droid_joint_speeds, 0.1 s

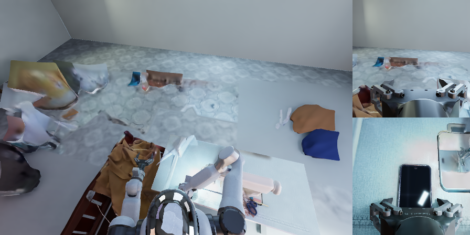R joints -170 -69 76 114 147 42 64, 308 -113 8, 31 -16 -94, -34 -94 5, 101. L joints 85 -79 -33 -116 -11 26 5, 539 206 204, 95 -16 -28, -16 -99 1, 102. Camera -44 -18 1329, 63 -3 -78, -7 -100 -3

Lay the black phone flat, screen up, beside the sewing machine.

[0.21, 0.05, 0.06, 0.25, 0.05, 0.01, 0.15, 0.00, 0.00, 0.00, 0.00, 0.00, 0.00, 0.00, 0.00, 0.00]
